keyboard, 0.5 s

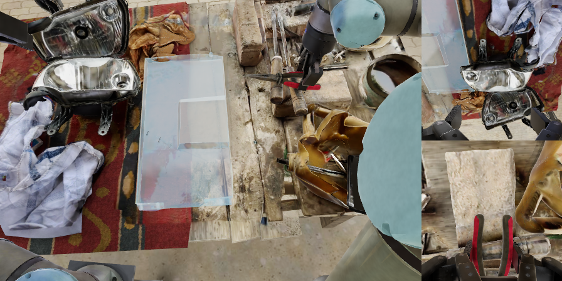R 203 646 482, -11 99 -12, -5 -12 -99, 52. L -349 339 344, 1 89 46, -100 -2 5, 88. Camera 754, -5 90 43, 100 6 0

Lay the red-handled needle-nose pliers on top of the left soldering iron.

R> x35
